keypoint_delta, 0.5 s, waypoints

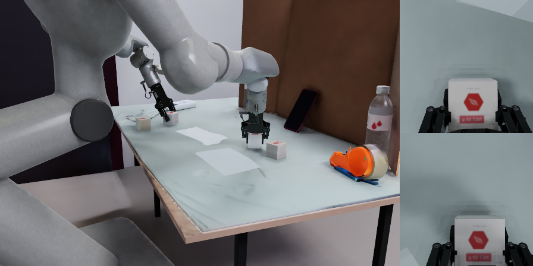R 177 383 1221, 7 87 49, 99 0 -15, 38. L -117 382 1515, 44 87 -24, -51 1 -86, 38. Camera 416, 0 29 96, 100 0 0

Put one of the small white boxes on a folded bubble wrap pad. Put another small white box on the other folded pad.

R467437477502500500493499504 L530458464496500500496500488
